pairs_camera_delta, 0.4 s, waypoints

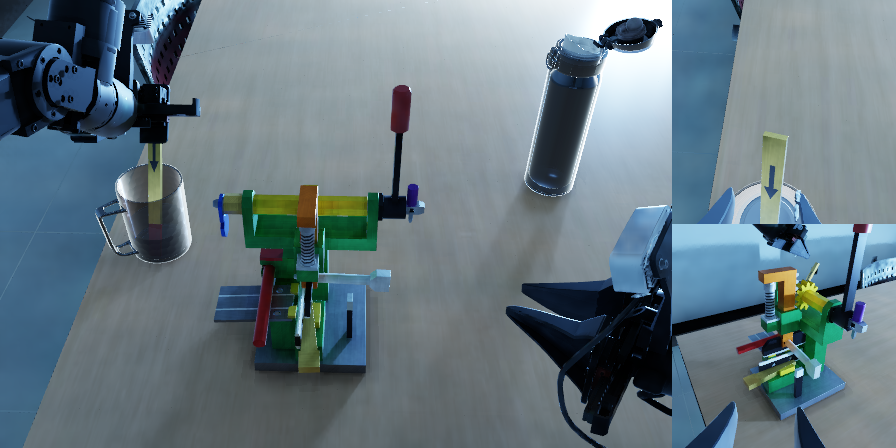R 153 63 544, -82 -27 50, 56 -51 65, 27. L -220 -114 782, 3 -2 100, 100 1 -3, 29. Camera 600, 0 -76 -65

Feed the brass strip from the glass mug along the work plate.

R: position x=+0 y=+0 z=+0 rotation rx=+0.0 ry=-0.1 rz=-0.1 grip=+1 | L: position x=-2 y=-1 z=+5 rotation rx=-0.1 ry=+5.1 rz=+1.8 grip=+1
